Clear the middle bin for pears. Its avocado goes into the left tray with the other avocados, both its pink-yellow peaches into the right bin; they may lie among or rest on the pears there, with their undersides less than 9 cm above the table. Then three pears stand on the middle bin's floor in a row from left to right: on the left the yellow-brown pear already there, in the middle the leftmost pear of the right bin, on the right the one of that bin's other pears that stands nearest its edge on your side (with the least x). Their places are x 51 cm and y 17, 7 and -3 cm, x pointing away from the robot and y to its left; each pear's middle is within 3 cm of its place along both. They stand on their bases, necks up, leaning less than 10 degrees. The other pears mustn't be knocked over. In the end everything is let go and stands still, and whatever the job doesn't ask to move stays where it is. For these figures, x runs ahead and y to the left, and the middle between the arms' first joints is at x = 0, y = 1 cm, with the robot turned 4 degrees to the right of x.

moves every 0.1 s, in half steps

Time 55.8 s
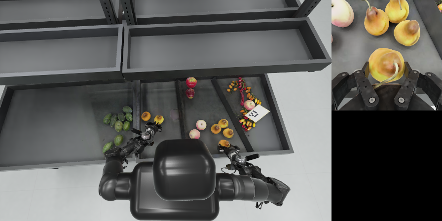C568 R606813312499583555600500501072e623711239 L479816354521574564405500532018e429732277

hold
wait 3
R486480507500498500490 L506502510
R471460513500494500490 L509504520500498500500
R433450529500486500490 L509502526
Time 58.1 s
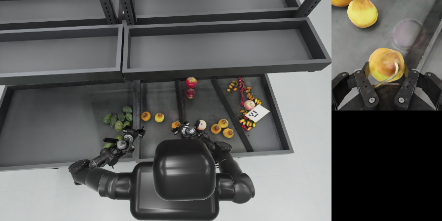C568 R518822350468584544581500559071e572728285 L446790341519567572403500526081e395715257

R486528499 L451486478500496500509
R488508501502498500514 L475494489
R492500502502498500513 L490498496e499500486
R494496502502498500511 Le502506490
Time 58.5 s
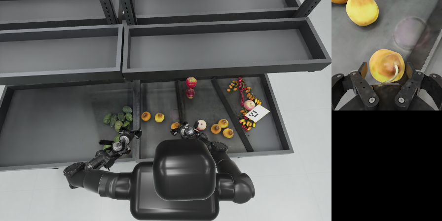C568 R517824350468584544581500559082e568729285 L442789339518567572403499524087e393712254

R496498500 L500502496
hold
hold
hold
R506480490
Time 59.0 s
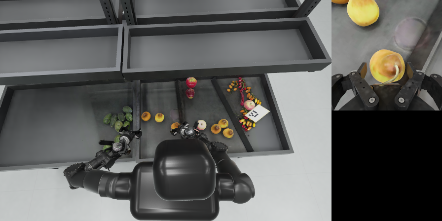C568 R517823349468583545580499559083e569729284 L442789338518567572403500525087e393712254

R513460479
R521462479504508504489
R521472481510518506489
R513486477510524506473
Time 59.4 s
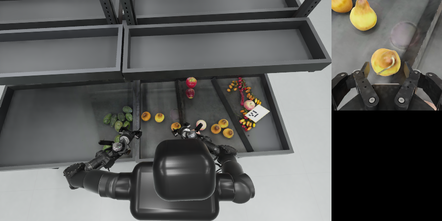C568 R520815347470580552585498552070e580731279 L442789338518567572403500525087e393712254

R505494472510524506479
R501500472510524508468
R499506472512524509478
R497510470510520506473
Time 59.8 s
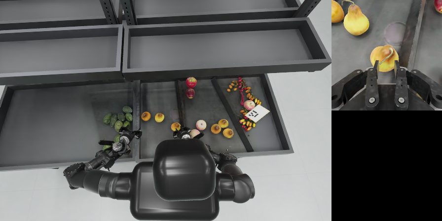C568 R521815343477573564593498536031e580736271 L442789338518567572403500525087e393712254

R494512468508518506483
R495506480504510504491
R495504488
R494502510
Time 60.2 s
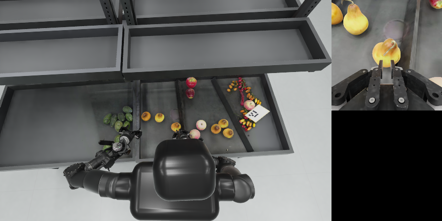C568 R521816340479571567595499530019e578738267 L442789338518567572403500524087e393712254

R491504524
R488500531
R488496533
R490496534
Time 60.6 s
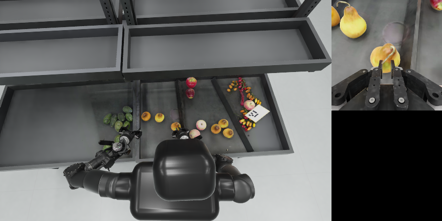C568 R520817345479571567595499530019e575737271 L442789338518567572403500524087e393712254

R490494536
R492496536500496502500
R494496534500492502500
R498496534502490500500
